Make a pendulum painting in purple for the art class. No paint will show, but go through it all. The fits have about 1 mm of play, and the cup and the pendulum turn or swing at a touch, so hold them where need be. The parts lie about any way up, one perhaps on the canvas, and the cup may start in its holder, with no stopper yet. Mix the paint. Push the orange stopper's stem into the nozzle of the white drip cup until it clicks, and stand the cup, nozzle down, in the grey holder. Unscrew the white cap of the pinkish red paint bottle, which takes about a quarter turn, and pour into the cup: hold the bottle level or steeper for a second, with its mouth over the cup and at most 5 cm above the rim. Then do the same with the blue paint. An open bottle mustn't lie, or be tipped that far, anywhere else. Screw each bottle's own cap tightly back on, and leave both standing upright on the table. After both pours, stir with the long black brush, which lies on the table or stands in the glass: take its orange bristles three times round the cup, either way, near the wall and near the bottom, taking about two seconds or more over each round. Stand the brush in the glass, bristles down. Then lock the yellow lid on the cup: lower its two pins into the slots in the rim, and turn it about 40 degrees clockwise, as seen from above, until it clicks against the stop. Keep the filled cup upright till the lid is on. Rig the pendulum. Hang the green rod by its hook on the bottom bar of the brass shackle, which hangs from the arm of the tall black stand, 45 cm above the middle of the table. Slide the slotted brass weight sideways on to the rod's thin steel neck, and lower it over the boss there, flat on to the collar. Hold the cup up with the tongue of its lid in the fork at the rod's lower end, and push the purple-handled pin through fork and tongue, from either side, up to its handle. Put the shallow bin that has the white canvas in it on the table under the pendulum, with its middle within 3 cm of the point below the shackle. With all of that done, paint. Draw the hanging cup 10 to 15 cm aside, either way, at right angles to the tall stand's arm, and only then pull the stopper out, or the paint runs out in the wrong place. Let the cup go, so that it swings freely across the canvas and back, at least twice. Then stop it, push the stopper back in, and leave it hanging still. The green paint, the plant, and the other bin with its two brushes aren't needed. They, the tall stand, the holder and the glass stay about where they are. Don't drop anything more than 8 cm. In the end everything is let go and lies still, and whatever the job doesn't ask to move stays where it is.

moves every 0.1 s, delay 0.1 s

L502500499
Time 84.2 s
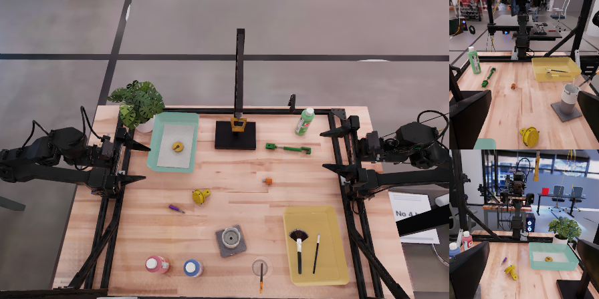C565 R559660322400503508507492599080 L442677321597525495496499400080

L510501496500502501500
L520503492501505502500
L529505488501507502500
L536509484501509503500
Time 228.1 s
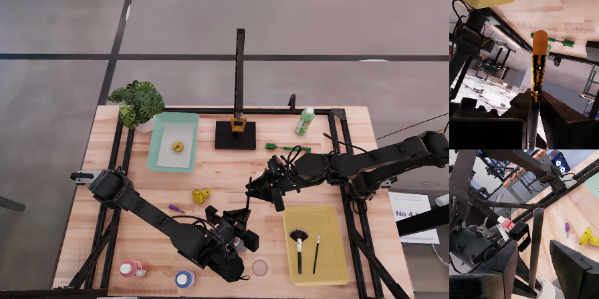C565 R510686304405529488509562578016 L513702295567536566425538555007

R500500500500500500484
R500501500500500500494
R500500501500500500494
R500501500500500500494
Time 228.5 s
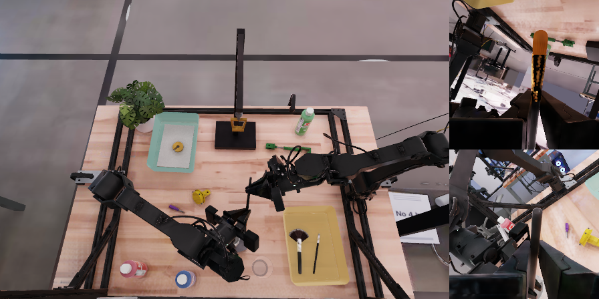C565 R510686304405529488509562578006 L513702295566536566425537555007

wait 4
L500500501500500500534
L500500501500500500534
L500499500500500500526
L500500500500500500507
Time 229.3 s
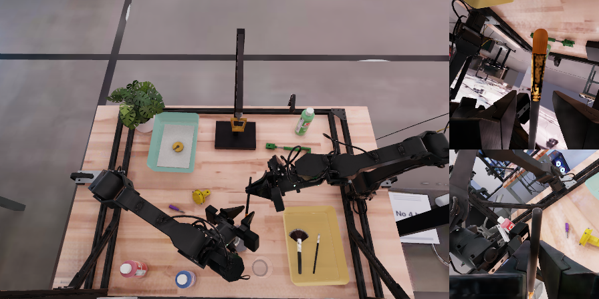C565 R510687304405529488509562578006 L513702295566536566425538555039

hold
hold
hold
L496497496
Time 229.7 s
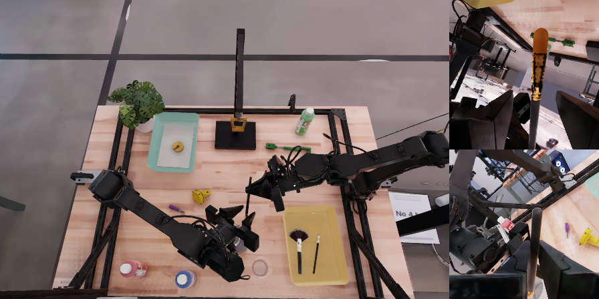C565 R510687304405529488509562578006 L513702295567536566426538555039

L492496492
L490495489
L490495490
L493496493
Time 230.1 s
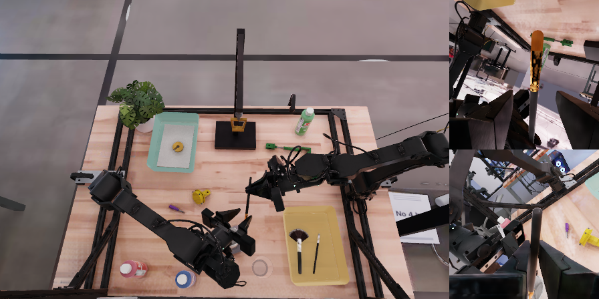C565 R510687304405529488509562578006 L509700292567536565426537555039

L493497494
L491497492
L492497494
L491498495
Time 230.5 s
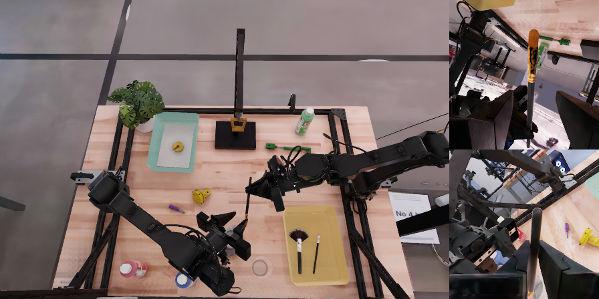C565 R510687304405529488509562578006 L506699289567536565426538555039

L489499496
L491498497
L490500498
L487500499
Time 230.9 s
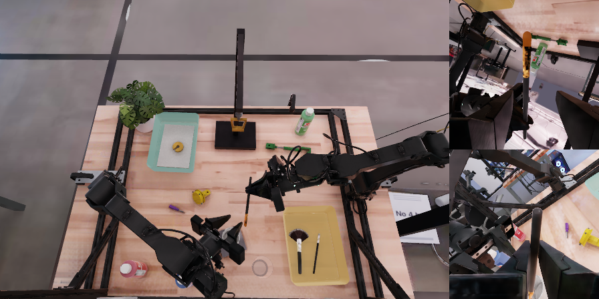C565 R510687304405529488509562578006 L502698288566536566425537555039

L489500500
L489500499
L488501500
L485501501
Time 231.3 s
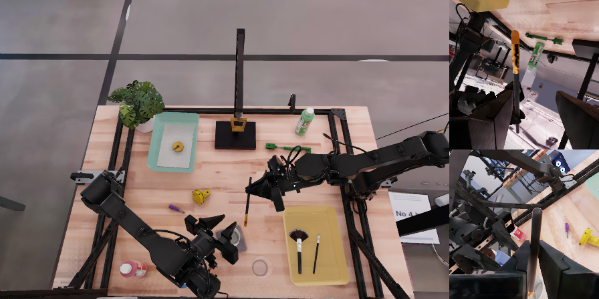C565 R510687304405529488509562578006 L497698288566536566425537555039

L485501501
L486501501
L488501501
L489500500
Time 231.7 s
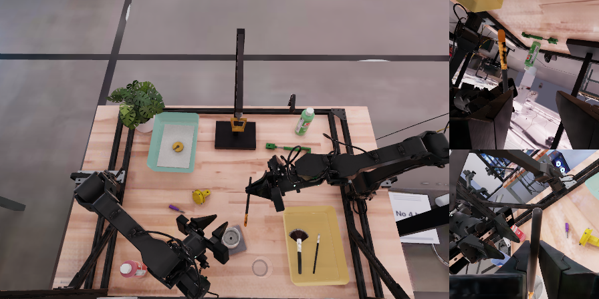C565 R510687304405529488509562578006 L491698288566536566425537555039

L490501500
L491501500
L491500501
L492500501
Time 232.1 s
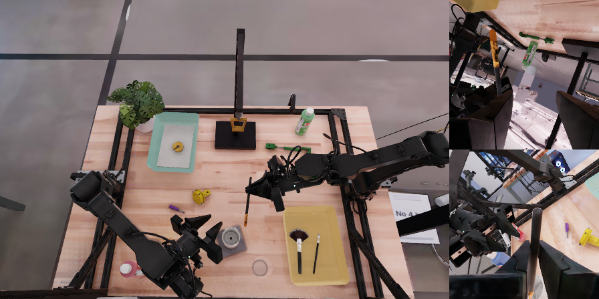C565 R510687304405529488509562578006 L488699288566536566425537555039

L493501500
L494501500
L495500501
L495500501
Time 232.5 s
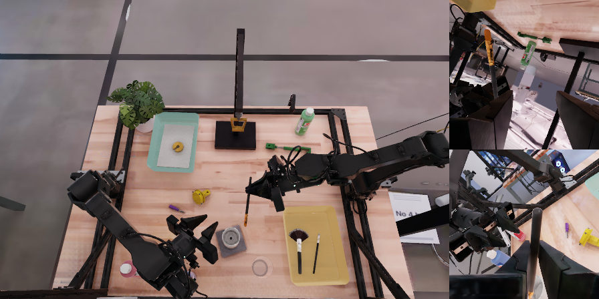C565 R510687304405529488509562578006 L485699288566535566425537555039

L495500500
L496501500
L496500500
L496501501
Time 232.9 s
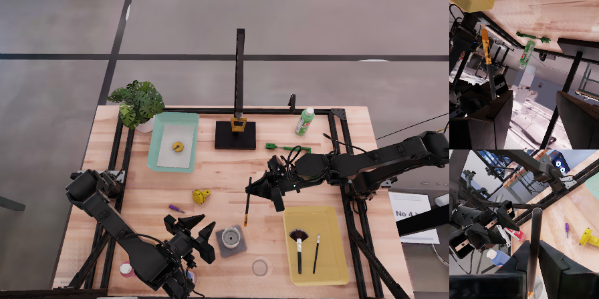C565 R510687304405529488509562578006 L483699288566535566425537555039

L496500501
L496501500
L496501500
L496500500
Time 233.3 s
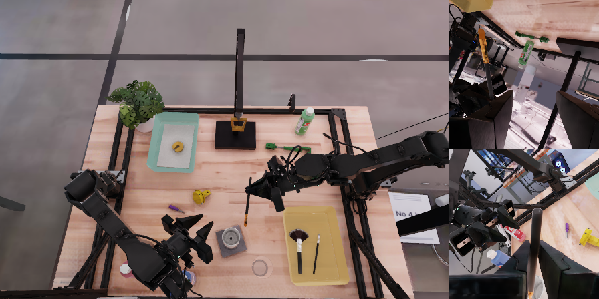C565 R510687304405529488509562578006 L482699288566535566425537555039

L495500500
L496500500
L498500500
hold
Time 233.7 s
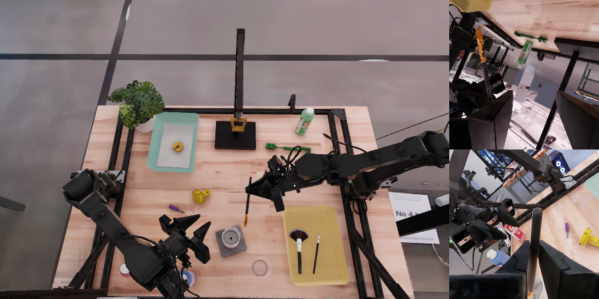C565 R510687304405529488509562578006 L480699288566535566425537555039

hold
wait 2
R499499497502499500494
R494499490508496500494
R488499480516491500494
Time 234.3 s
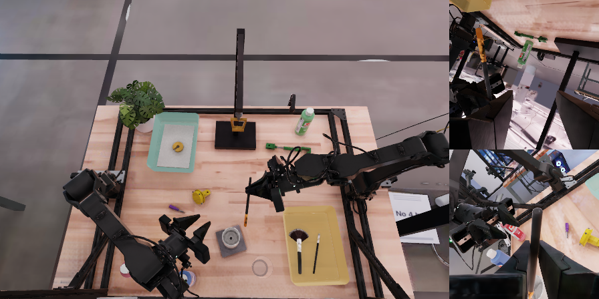C565 R509687302405530487507559581006 L480699288566535566425538555039

R483499472523487500494
R480500465526484501494
R480502462528483502494
R482503461527482503494
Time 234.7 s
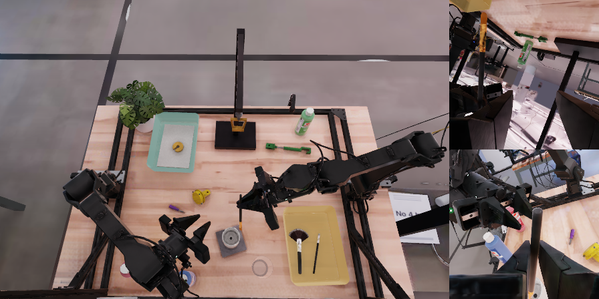C565 R502687289409535478488528595006 L480699288566535566425538555039

R484503464524484503494
R488503471519487503494
R493502482512492502494
R498501492505497501494
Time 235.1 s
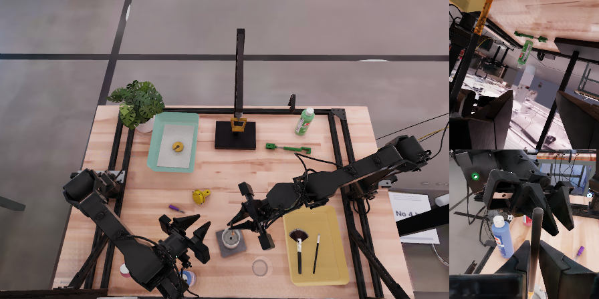C565 R497689277413540470468501595006 L480699288566535566425538555039

hold
hold
hold
hold
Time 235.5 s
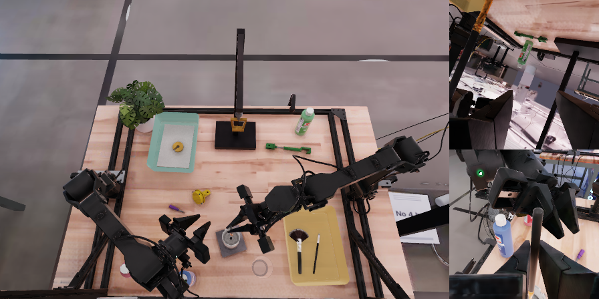C565 R497689277413540470468500595006 L480699288566535566425538555039

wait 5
R500506500
R500513499500500501494
R500513498
R502512500
R505511502
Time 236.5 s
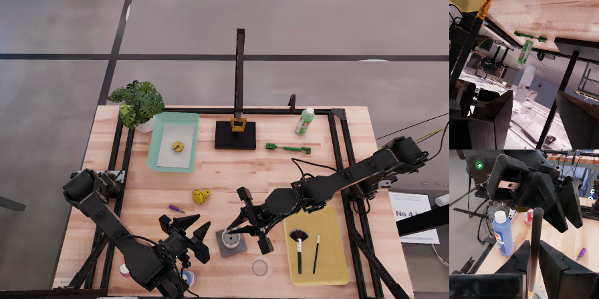C565 R497694276413539470468500595006 L480699288566535566425538555039

R506510503
R506508502
R505508502
R504507502
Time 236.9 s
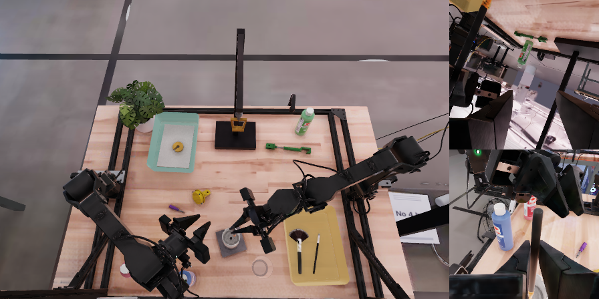C565 R499698277413539470468500595006 L480699288566535566425538555039

R504506502
R503504501
R501503502
R499502504
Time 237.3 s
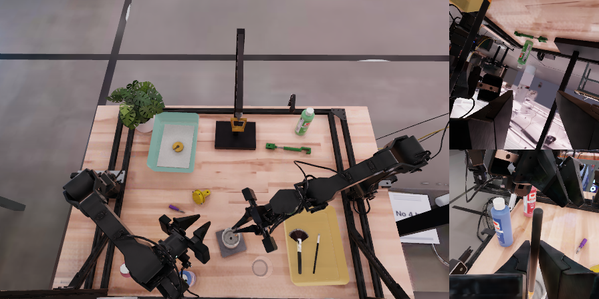C565 R500700278413539471468500595006 L480699288566535566425538555039

R498502504
R498502504
R499503503
R499502503
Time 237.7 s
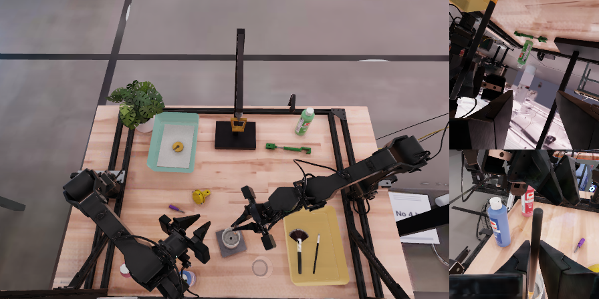C565 R500700280413539471468500595006 L480699288566535566425538555039

R499503502
R498501502
R497501502
R496501501
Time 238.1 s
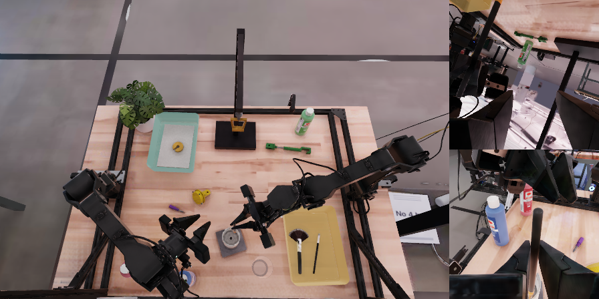C565 R499701281413539471468500595006 L480699288566535566425538555039

R495502501
R496500501
R496500501
R496500501
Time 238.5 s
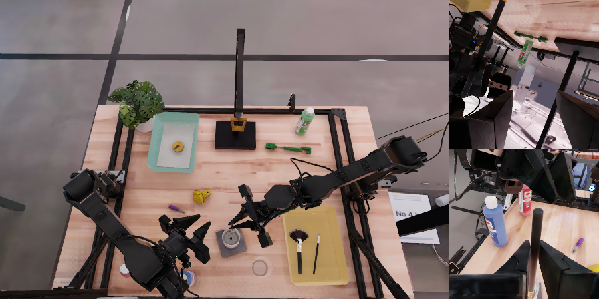C565 R498702282413539471468500595006 L480699288566535566425538555039

R497499500
hold
hold
hold
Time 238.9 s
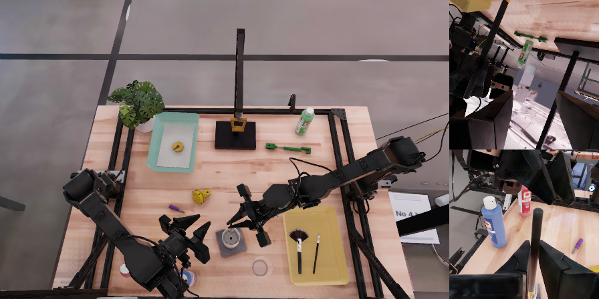C565 R497702282413539471468500595006 L480699288566535566425538555039

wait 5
R494499498
R489500498
R488499494
R489500490
R493499488
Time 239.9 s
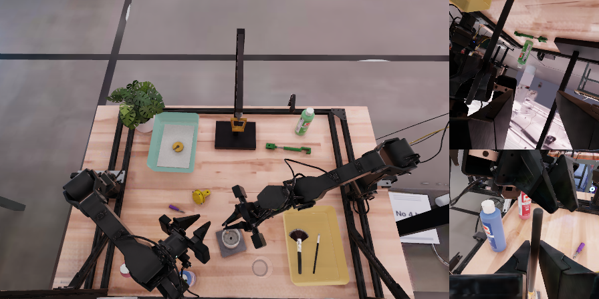C565 R492702279413539470468500595006 L480699288566535566425538555039

R496499487
R501500486
R504500486
R508501489
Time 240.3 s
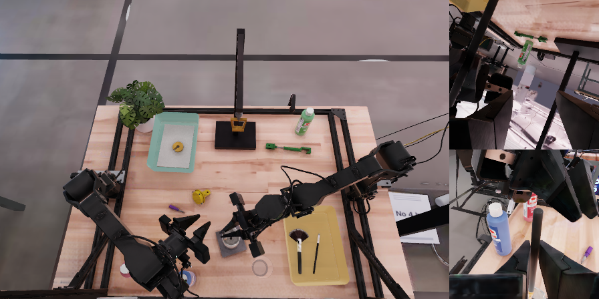C565 R492702274413539470468500595006 L480699288566535566425538555039

R511500491
R513500495
R514500498
R514500503
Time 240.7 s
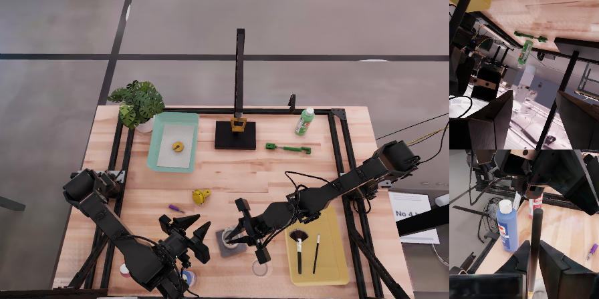C565 R497702271413539470467500595006 L480699288566535566425538555039

R514500506
R511500510
R508501512
R503500514
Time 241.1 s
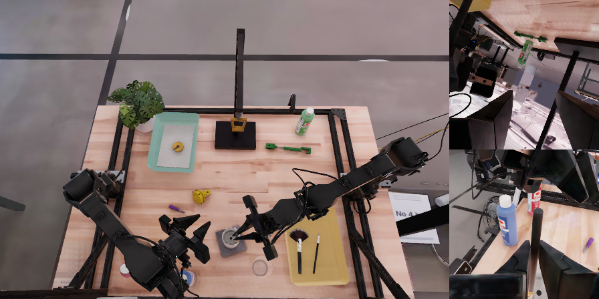C565 R501702276413539471468500595006 L480699288566535566425538555039

R500500514
R496500514
R493499511
R489498508
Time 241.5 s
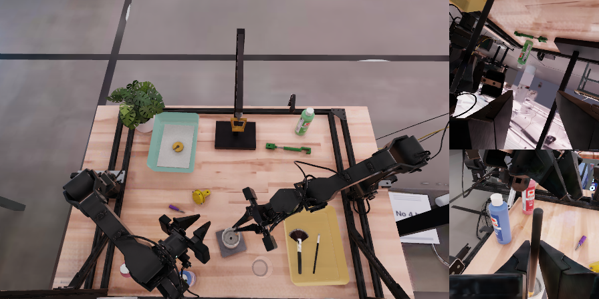C565 R500702281413539471468500595006 L480699288566535566425538555039

R487500505
R486499501
R486499498
R488499493
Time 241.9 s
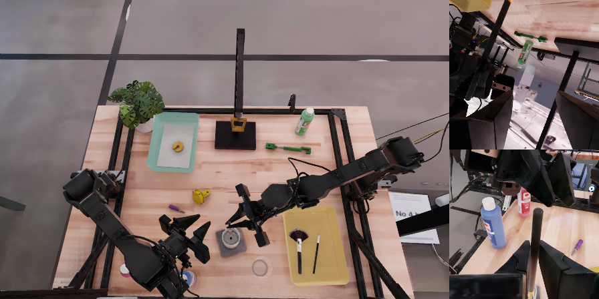C565 R495702281413539471468500595006 L480699288566535566425538555039

R490499490
R494499487
R496500486
R500500486
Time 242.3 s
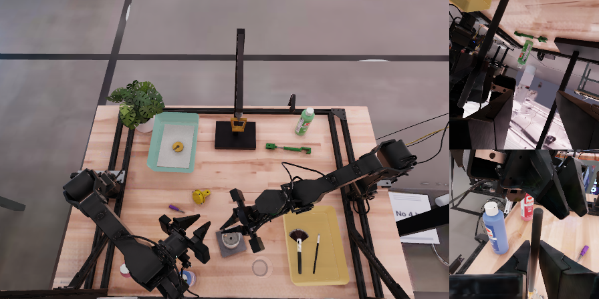C565 R492702277413539470468500595006 L480699288566535566425538555039

R504500486
R508499489
R511500491
R514500495
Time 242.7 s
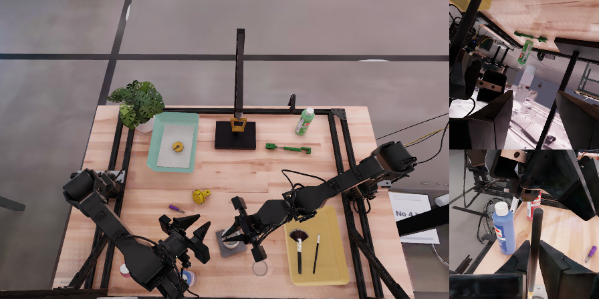C565 R495702271413539470468500595006 L480699288566535566425538555039

R514501499
R514500504
R513500506
R511500510
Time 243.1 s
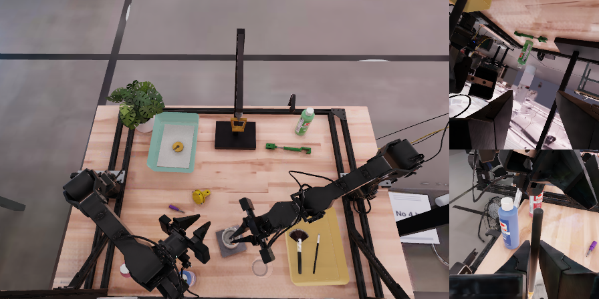C565 R500702273413539471468500595006 L480699288566535566425538555039

R508500512
R503501514
R500500514
R496500514
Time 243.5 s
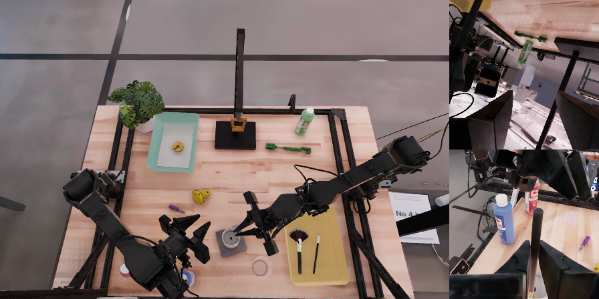C565 R501702278413539471468500595006 L480699288566535566425538555039

R493499512
R489499508
R487500506
R486500501
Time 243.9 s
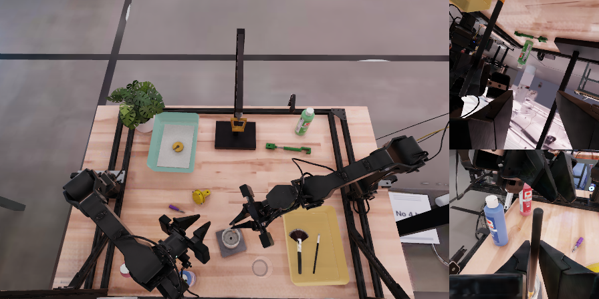C565 R498702282413539471468500595006 L480699288566535566425538555039

R486499498
R488498493
R489499491
R493499488
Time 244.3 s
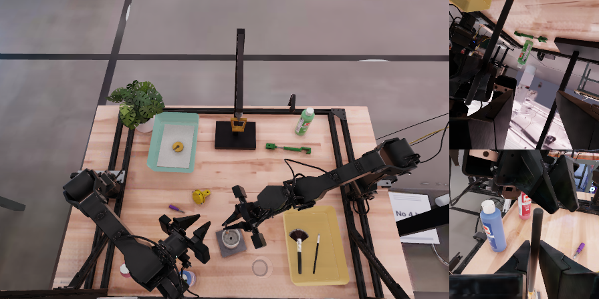C565 R492702279413539470468500595006 L480699288566535566425538555039

R496500486
R501500486
R504499486
R508500489
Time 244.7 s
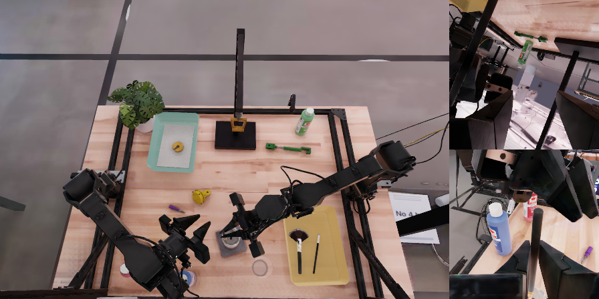C565 R492702274413539470468500595006 L480699288566535566425538555039

R511499491
R514501495
R514500498
R514500503
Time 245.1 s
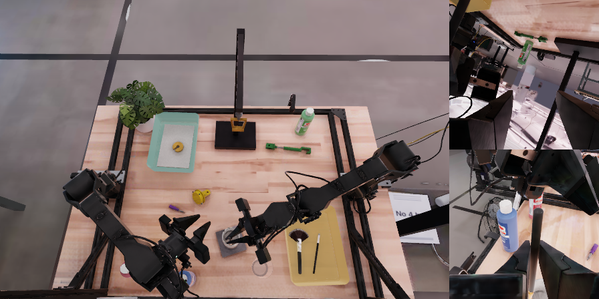C565 R497702271413539470467500595006 L480699288566535566425538555039

R513500506
R510500511
R508500512
R504500514
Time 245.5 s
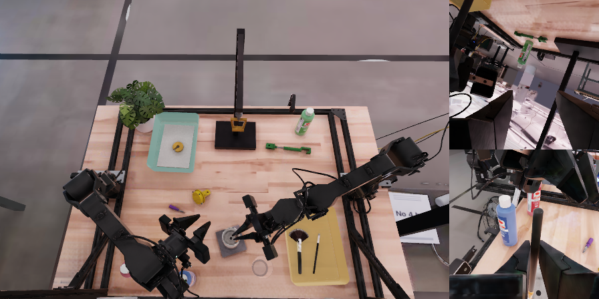C565 R501702275413539471468500595006 L480699288566535566425538555039

R501500513
R496500513
R492499512
R489499508
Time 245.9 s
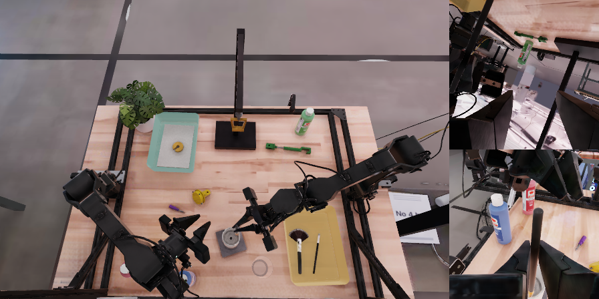C565 R500702280413539471468500595006 L480699288566535566425538555039

R487500505
R486499501
R486498498
R488499494
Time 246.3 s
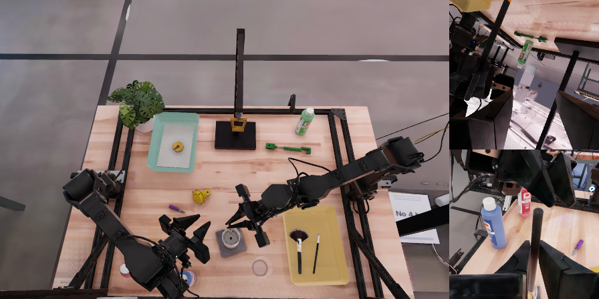C565 R495702281413539471468500595006 L480699288566535566425538555039

R490500491
R493499487
R496500486
R501500486
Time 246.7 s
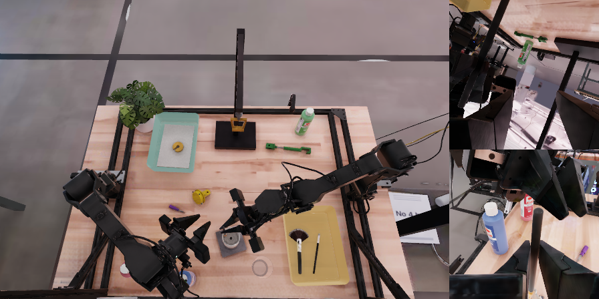C565 R492702277413539470468500595006 L480699288566535566425538555039

R504500487
R508500489
R511500491
R509494496
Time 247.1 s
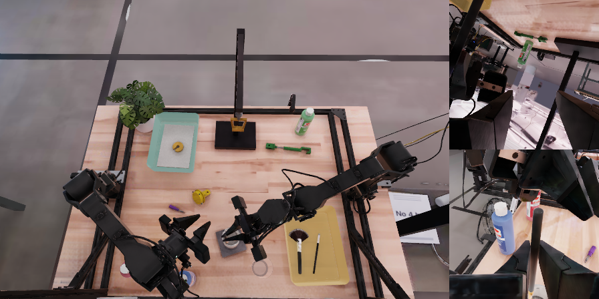C565 R494702272413539470468500595006 L480699288566535566425538555039

R505488501
R503485505
R504484504
R504485504
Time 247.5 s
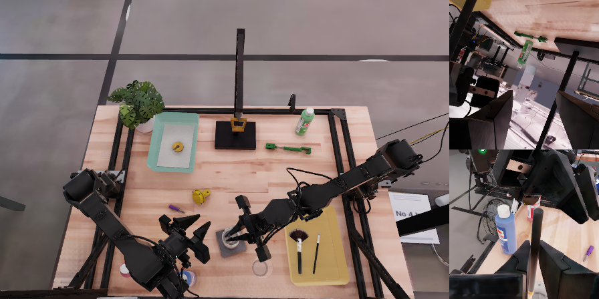C565 R496697273413539471468500595006 L480699288566535566425538555039

R504485503
R504485503
R502491502
R500491503
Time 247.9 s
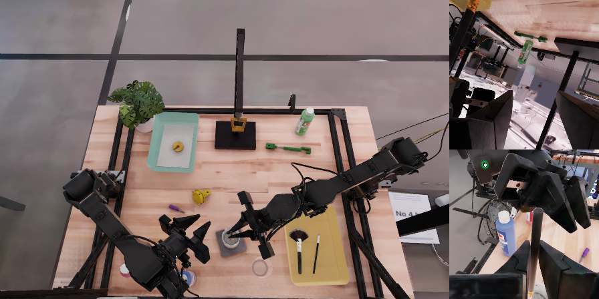C565 R497692274413539471468500595006 L480699288566535566425538555039

R500488503
R500485504
R500485504
R500485505
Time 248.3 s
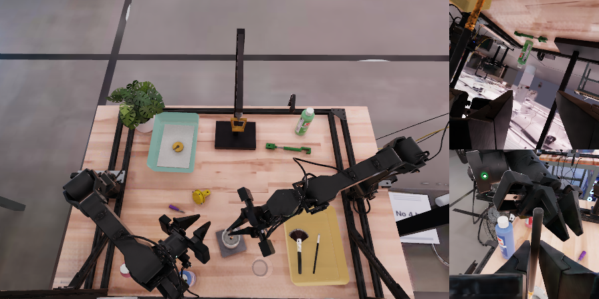C565 R497687275413539471468500595006 L480699288566535566425538555039

R499486505
R500491503
R500496501
hold
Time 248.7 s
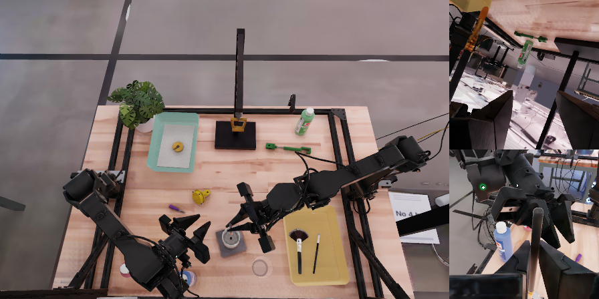C565 R496683277413539471468500595006 L480699288566535566425538555039

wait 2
R504504491502498499494
R514513470508494496494
R528524446516490493494
R541532434523487492494
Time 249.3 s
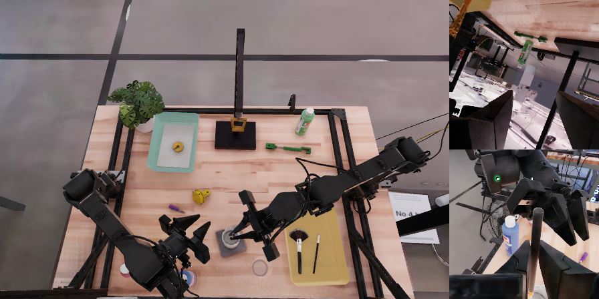C565 R502688265418547468460492591006 L480699288566535566425538555039

R549531435526485493494
R547525448524486495494
R533515469516491498494
R514507488506496499494
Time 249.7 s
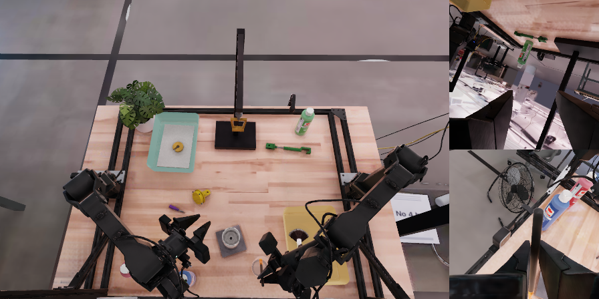C565 R520698244428562470442469575006 L480699288566535566425538555039

R502502498
hold
hold
hold
